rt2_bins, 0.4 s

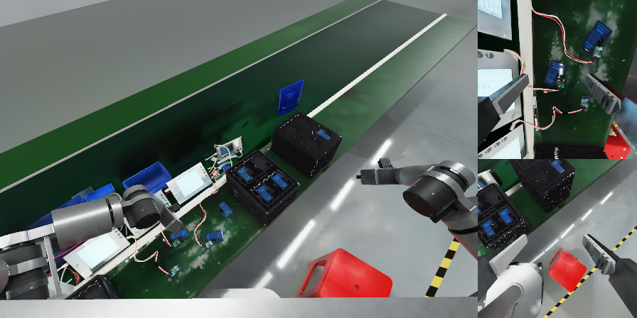R 501 -430 365, 55 0 -83, 2 -100 1, 68. L 448 250 144, 15 -14 -98, -69 -72 0, 67. Base. Camera 83 -1 985, 63 0 -78, -1 -100 -1

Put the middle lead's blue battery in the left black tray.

0 118 125 115 128 144 128 36 131 128 112 128 127 112 38 128 128 128
